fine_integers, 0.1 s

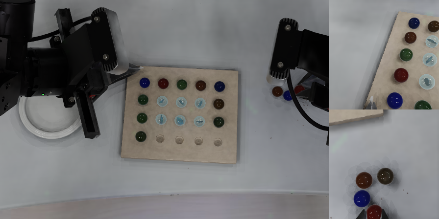R 396 -175 16, 12 41 -91, 96 -27 1, 13. L 430 51 17, 21 -82 -53, -97 -24 -1, 0. Camera 162 6 691, 30 0 -95, -3 -100 -1
39645,-17502,1635,-22602,-17178,-5060,1307,42953,5053,1681,18261,-14450,10244,0

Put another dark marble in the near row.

39473,-17411,3274,-22600,-17177,-5047,750,42930,5219,1399,18491,-14423,10101,0
